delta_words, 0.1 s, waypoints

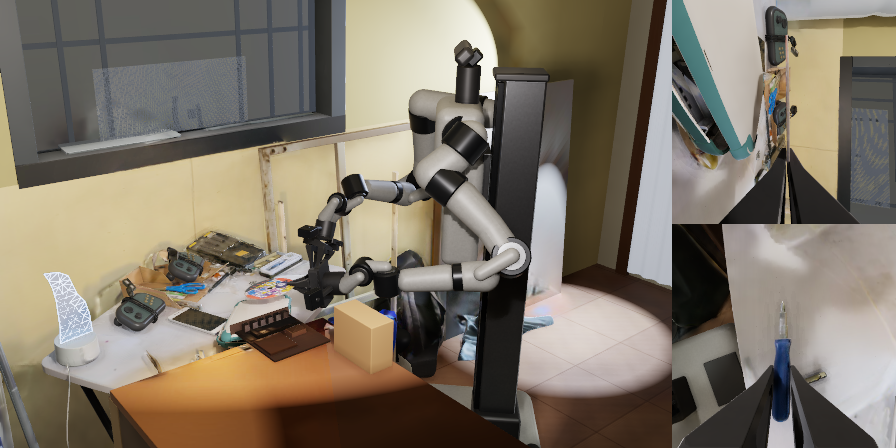R -56 801 1835, -22 88 -42, -87 1 48, 14. L -107 748 1624, -94 16 31, -15 -99 4, 1. Camera 856, 0 34 94, 100 0 0

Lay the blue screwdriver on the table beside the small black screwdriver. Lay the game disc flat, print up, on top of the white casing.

R right 4 down 19 near 34 tipleft 1 close 14 L left 24 down 1 near 46 ccw 7 tipright 3 close 1
